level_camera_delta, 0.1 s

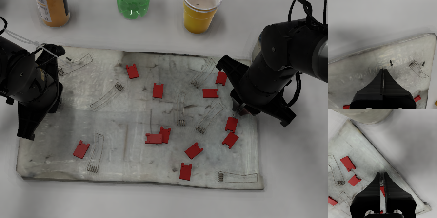R 181 690 352, -8 99 9, 73 11 -67, 5. L -139 683 346, 12 96 26, 23 -28 93, 0. Camera 710, 6 89 44, 100 -7 0

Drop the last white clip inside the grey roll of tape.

R498498499499500499495 L493515490495499502500
